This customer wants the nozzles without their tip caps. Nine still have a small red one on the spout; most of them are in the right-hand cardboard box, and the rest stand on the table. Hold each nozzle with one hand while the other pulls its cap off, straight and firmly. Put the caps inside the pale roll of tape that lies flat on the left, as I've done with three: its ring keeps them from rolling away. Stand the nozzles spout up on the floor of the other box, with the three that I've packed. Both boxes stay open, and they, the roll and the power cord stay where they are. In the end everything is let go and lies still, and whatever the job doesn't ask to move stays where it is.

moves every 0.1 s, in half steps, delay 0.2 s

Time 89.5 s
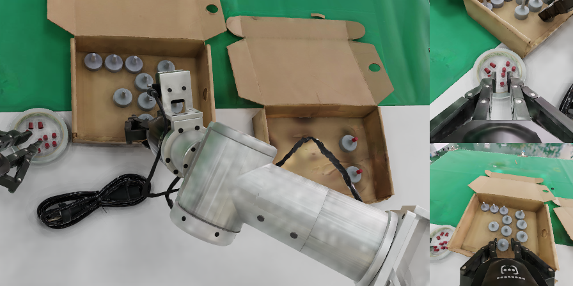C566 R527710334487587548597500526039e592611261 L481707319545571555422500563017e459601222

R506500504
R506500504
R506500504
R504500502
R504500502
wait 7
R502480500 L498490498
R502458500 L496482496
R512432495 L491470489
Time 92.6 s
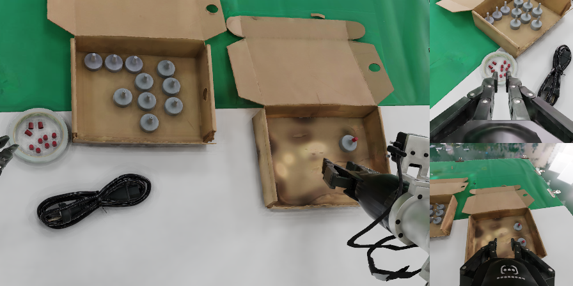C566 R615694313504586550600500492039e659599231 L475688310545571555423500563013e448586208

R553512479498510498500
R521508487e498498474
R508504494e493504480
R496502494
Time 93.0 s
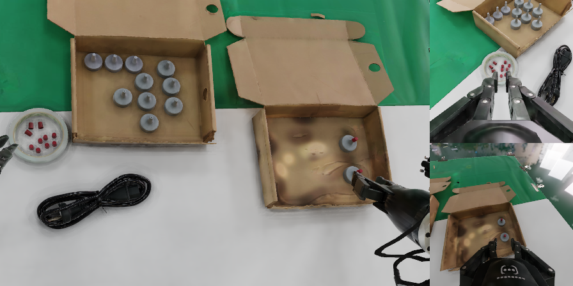C566 R626696310509586550599499485039e663595225 L475688311545571555422500563013e448586208

R498502496
R496502498
R496502498
R496502498
R496500498
R496500498
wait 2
R502522508
R505544518
R508554529
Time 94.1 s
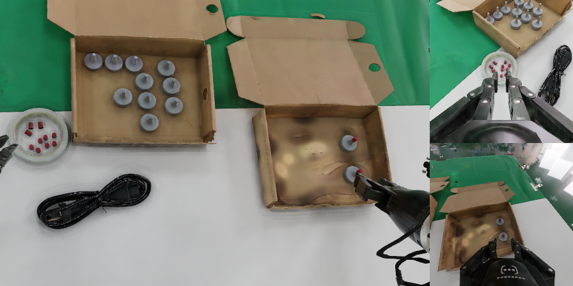C566 R625698310508587549599500484039e661596224 L475688311545571555422500563013e448586208

R506554532e468532504
R504544526e472528500
R505532518
R505518514
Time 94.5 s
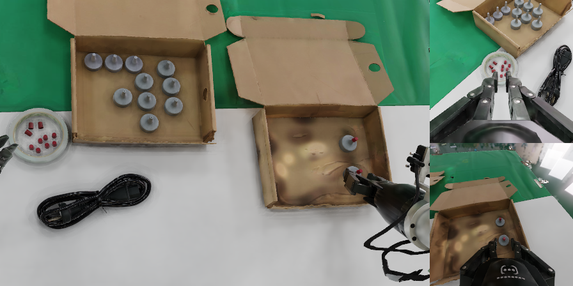C566 R626708315508587549599500484039e657601225 L475688311545571555422500563013e448586208

R501512510
R498506506500498502461
R498502504500498502461
R502500502500500500470
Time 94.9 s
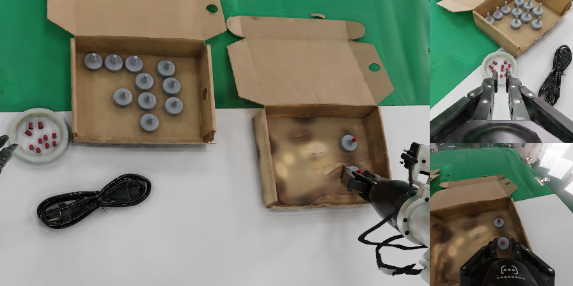C566 R626711317507587549599500484032e655602226 L474688311545571555422500563013e448586208

R502500502500500500470
R500500502500500500470
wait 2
R502486502 L512500501500506500500
R500474502 L524498499500512500500
R492450504 L542498503500520500500
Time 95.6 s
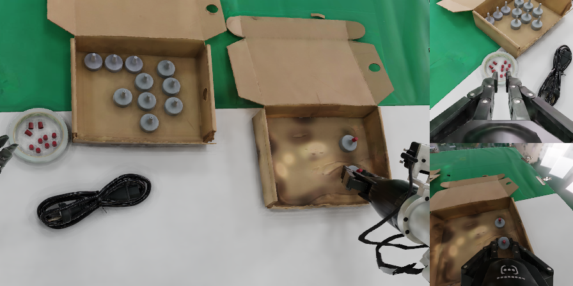C566 R627710317507587549599501484032e656602226 L475688310545571554423500564013e448587209

R484438499 L554498503500524500500
R448436499502486500490 L566494506502528498500
R416442495502474500490e494506502 L572494504502530498500
R390466495502462502490e488512505 L574494506500530500500
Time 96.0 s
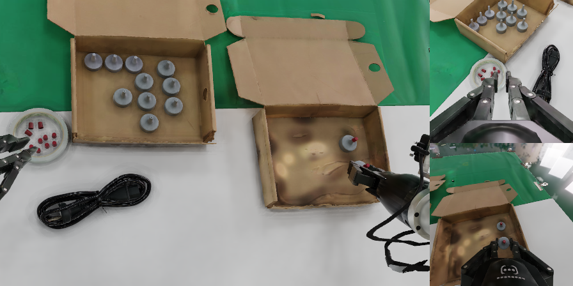C566 R622700317506587549599500488032e658600227 L485688310553571546435500576013e449589214

R382486495500454502490 L574492506500532500500
R382496493500448500490 L576490509502532498500
R382494499502444502490 L574492506502530500500
R384498497500442502490 L574492506500530500500
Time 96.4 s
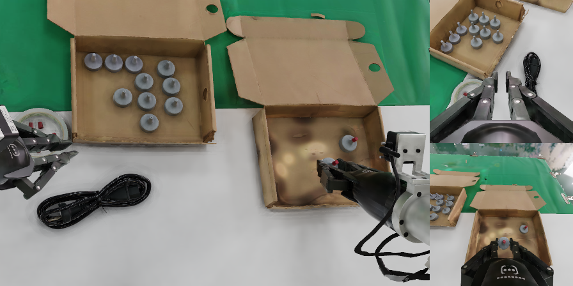C566 R600695315490587549598499520032e657601231 L500687311562571533453500588013e451592224

R394498500502442500490 L576492505500532498500
R392496501502442500490e481508553 L576492509502532498500
R392498499502444500490e470512558 L572494506500530500500
R386496503502446500490 L572492506500530500500
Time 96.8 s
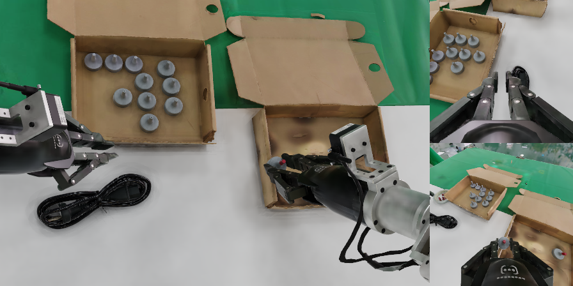C566 R576696312470587539580500560032e655601242 L514686311568570519473500596013e456594235

R388496503502442500490 L572492506502532500500
R389496505502442500490 L562492506500530500500
R397498510504444500490 L552494503500528500500
R413498509502448500490 L534496504500522500500
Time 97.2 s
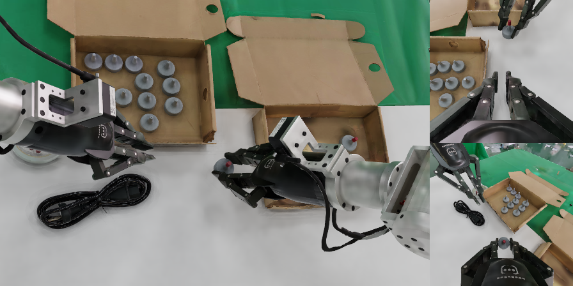C566 R552696310456587523548501588032e647602257 L529685311571570504495500600013e463595248

R431498512502452498490 L524498503500516500500
R455498515502462498490e449498545 L510498503500508500500
R469498514502470500490e456502527
R487502509500486500490
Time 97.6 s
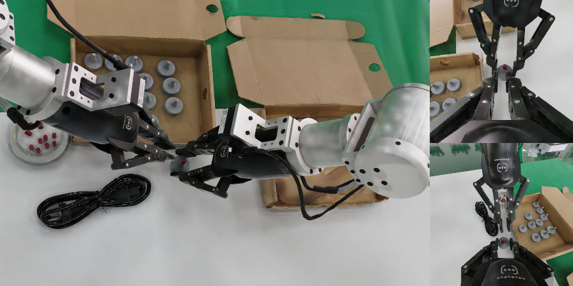C566 R536695310450587507513500599032e637601270 L534684312571570496506500600013e469595257

R497500510
hold
hold
hold
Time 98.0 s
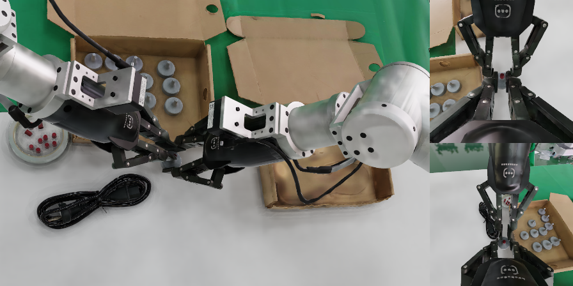C566 R535695311450587504507500600032e633601273 L534684312571570496507500600013e470595258

L508512498
L514522499
L516522499
L514518497
L508512496500500502488
L504508496500500502488
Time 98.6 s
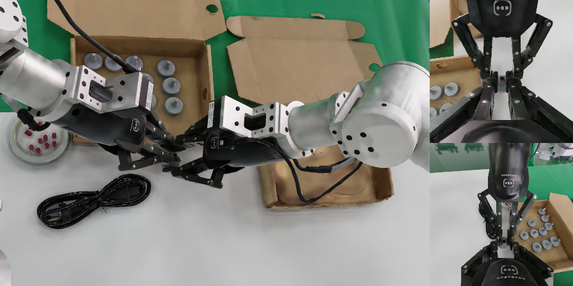C566 R535695311450587504507500600032e633601273 L537687312571570496507500600013e472595258

L502504500500500500493
L500504500500500500493
R496498500 L500498500500500500493
R496498500 L500494500
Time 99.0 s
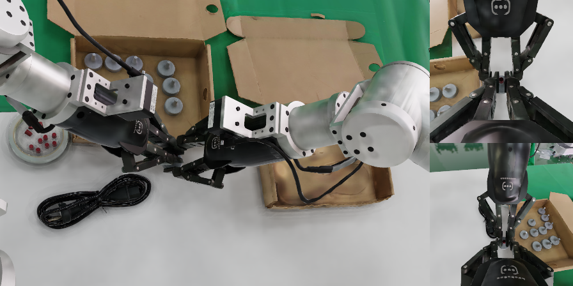C566 R536696311451587504507500600032e633601273 L537688311571570495507500600008e472596258

L500484500
L502474498
R510502499e503506490 L496470500
R518502499e509506489 L490472501
